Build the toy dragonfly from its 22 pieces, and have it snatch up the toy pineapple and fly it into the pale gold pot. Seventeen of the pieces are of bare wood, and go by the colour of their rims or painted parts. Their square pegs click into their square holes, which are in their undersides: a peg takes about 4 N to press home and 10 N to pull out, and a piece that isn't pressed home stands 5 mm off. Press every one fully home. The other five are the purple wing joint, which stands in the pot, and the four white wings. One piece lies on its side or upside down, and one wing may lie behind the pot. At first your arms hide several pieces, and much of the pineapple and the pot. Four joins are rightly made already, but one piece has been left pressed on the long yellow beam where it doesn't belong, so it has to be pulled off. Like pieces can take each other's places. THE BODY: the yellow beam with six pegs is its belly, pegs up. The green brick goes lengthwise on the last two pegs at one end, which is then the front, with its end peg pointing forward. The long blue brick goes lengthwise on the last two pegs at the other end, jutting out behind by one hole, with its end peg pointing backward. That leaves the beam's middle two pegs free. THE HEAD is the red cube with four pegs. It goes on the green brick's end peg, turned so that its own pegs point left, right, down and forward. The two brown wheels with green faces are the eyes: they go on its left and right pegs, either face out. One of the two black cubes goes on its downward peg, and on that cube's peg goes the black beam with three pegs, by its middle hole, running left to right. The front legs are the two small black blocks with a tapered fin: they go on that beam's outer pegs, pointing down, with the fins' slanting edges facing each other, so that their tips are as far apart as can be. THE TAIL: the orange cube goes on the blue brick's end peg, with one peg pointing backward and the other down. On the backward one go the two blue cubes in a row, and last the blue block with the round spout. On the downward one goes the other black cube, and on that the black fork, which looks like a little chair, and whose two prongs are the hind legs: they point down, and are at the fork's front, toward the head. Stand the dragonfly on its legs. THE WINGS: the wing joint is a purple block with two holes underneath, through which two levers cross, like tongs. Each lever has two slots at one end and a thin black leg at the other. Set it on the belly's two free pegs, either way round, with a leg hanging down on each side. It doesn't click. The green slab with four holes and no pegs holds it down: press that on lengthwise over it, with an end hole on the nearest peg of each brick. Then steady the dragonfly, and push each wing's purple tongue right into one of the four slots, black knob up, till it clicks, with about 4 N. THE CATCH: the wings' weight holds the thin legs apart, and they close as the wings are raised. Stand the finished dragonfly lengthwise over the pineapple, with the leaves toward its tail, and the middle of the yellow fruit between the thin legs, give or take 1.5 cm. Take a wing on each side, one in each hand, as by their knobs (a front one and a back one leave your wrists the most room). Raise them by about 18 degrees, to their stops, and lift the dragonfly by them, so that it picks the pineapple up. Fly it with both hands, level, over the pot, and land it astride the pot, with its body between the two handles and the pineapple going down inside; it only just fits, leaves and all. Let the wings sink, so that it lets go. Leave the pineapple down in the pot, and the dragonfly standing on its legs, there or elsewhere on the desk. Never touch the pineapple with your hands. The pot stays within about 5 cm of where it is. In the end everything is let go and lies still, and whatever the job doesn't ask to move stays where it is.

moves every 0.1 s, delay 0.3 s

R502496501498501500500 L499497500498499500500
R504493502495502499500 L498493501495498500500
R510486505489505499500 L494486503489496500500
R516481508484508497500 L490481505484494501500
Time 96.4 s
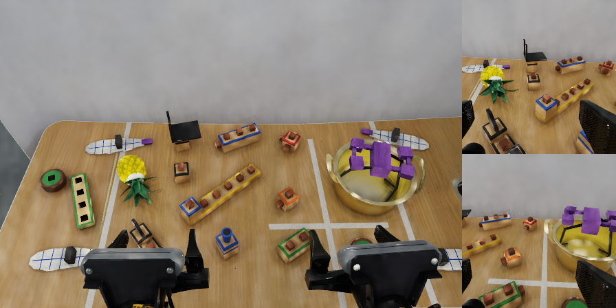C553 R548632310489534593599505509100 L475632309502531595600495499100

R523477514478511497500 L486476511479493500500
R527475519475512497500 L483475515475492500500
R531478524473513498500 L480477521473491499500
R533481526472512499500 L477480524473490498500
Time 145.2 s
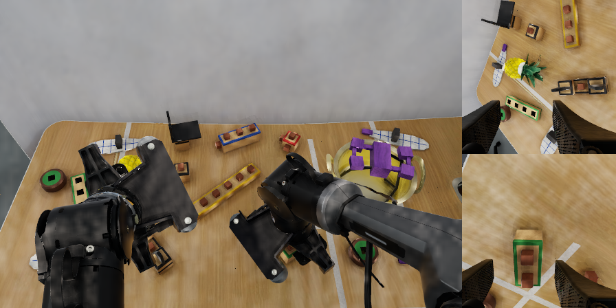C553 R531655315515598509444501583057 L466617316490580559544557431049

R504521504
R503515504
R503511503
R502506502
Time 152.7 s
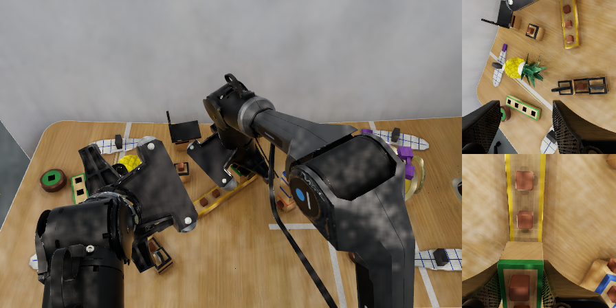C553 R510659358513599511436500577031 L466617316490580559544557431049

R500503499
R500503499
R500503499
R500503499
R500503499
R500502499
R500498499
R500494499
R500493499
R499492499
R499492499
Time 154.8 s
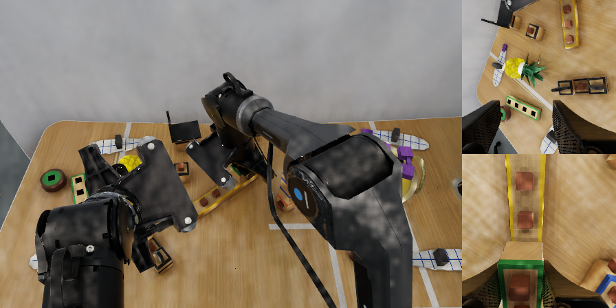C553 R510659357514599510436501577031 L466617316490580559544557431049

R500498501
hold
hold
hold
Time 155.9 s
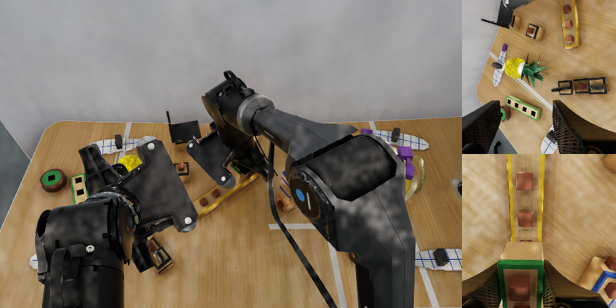C553 R510658357513599510436500577031 L466617316490580559544557431049

R499507500
R499508500
R499508499
R499507499
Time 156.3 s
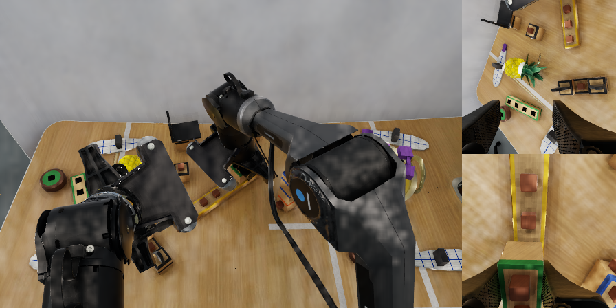C553 R510659357513599510436501577031 L466617316490580559544557431049

R500506500
R500506500
R500506500
R500506500
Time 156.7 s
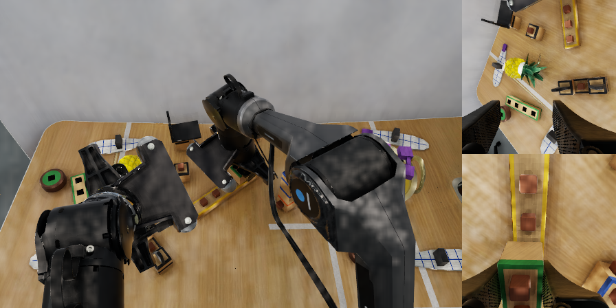C553 R510659357513599510436501577031 L466617316490580559544557431049

R500505500
R500505500
R500505500
R500505500
R500504500
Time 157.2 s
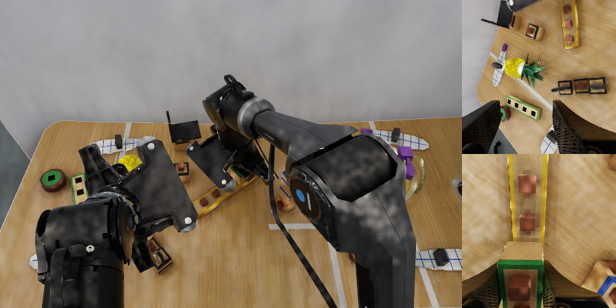C553 R510659357513599511436500577031 L466617316490580559544557431049

R500504500
R500504500
R500504500
R500504500
R500504500
R500504500
R500500500
R500496500
R500495500
R500494501
R500494501
R500494501
R500494501
R500494500
R500494500
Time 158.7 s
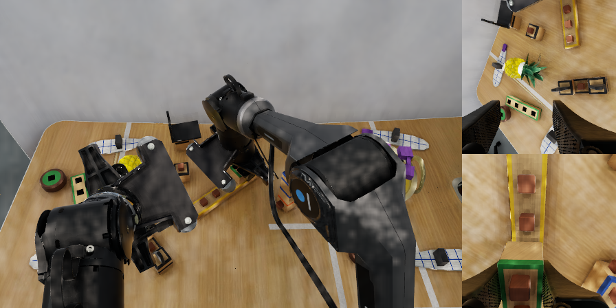C553 R510659357513599511436500577031 L466617316490580559544557431049

R500494500
R500494501
R500495500
R501497499
R500498499
hold
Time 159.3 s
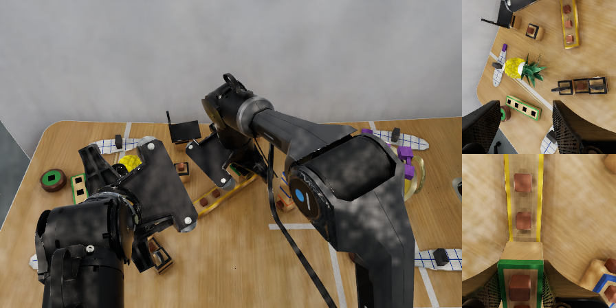C553 R510659358513599511436499577031 L466617316490580559544557431049

hold
hold
hold
R500500500
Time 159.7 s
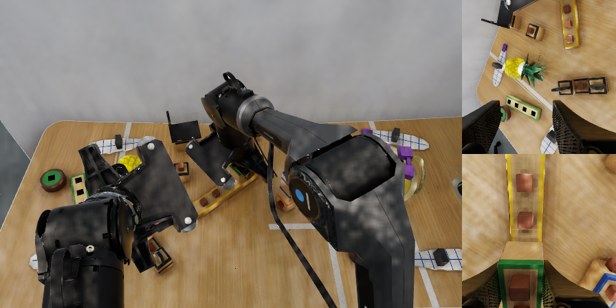C553 R510658357513599511436500577031 L466617316490580559544557431049

R500501500
R500502500
R500504500
R500505500
R500506500
R500508499
R500508499
R500508499
R500507500
R500506500
R500505500
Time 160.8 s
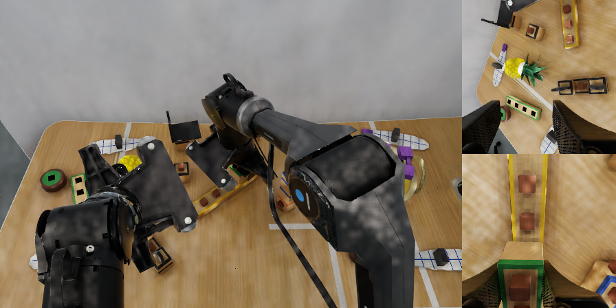C553 R510659357513599510436501577031 L466617316490580559544557431049

R500505500
R500505500
R500505500
R501504499
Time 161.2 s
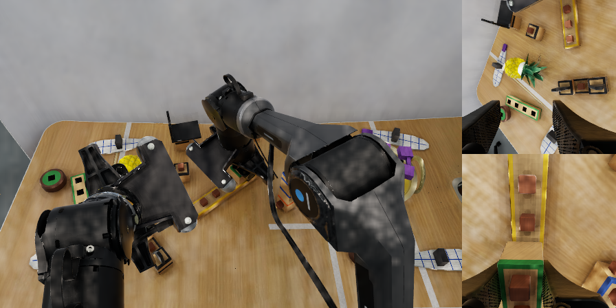C553 R510659357513599510436500577031 L466617316490580559544557431049

R501502499
hold
hold
R500503498499501498490
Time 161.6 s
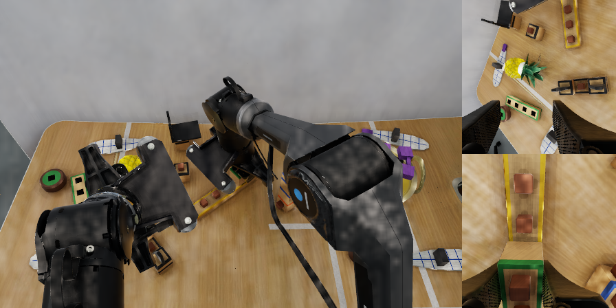C553 R510661357513599510436500577031 L466617316490580559544557431049

R499507497498500497490
R500513495497500497490
R501518493495500498490
R501519492495501498490
R502520491495501498490
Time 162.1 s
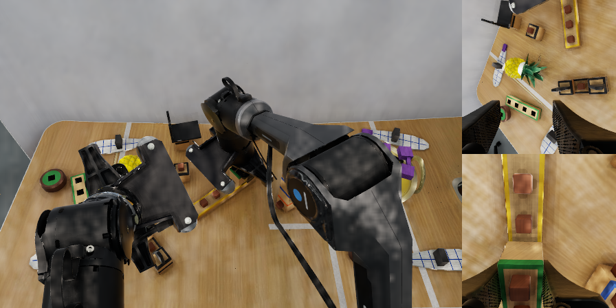C553 R510661357514598511436501577031 L466617316490580559544557431049

R502519491495501498490
R502518491495500498490
R502517491495500498490
R502517491495500498490
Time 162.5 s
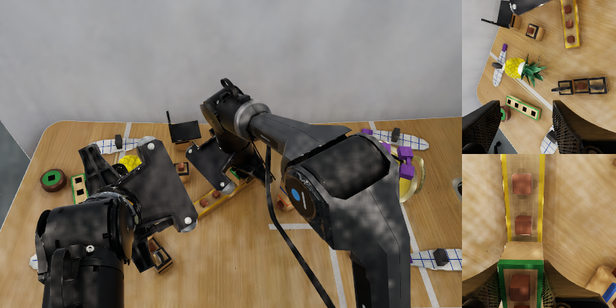C553 R510661357514598510437501577031 L466617316490580559544557431049

R502517491495500498490
R502517491495500498490
R501508496498500499490
R499498501501499499490
R499499501500499499520
R499501500500499500520
R499502500500500500513
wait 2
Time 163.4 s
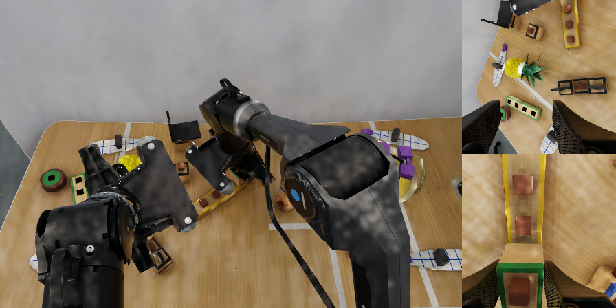C553 R510662357515598510436501577043 L466617316490580559544557431049

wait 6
R503496503497500499500
R505493505494501498500
R504493503494501498500
R506496499495501498500
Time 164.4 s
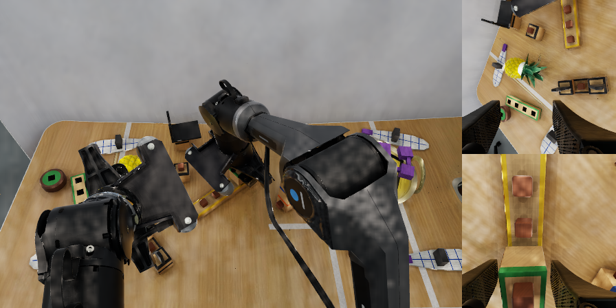C553 R509662357515598511436501577050 L466617316490580559544557431049

R505498497497500499500
R504499498
R504499498
R504499498
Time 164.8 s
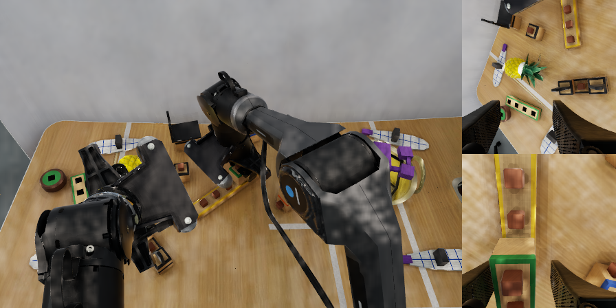C553 R509661359516598507437504577050 L466617316490580559544557431049

R503499498498500499468
R502499499499500499468
R501499500499500500482
R500500501500500500488
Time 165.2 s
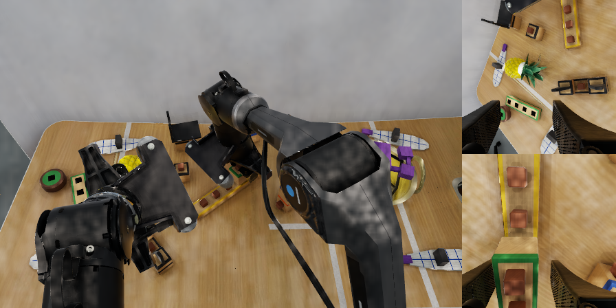C553 R510661358516598506437505577044 L466617316490580559544557431049

R500500501500500500488
R500500500500500500488
hold
hold
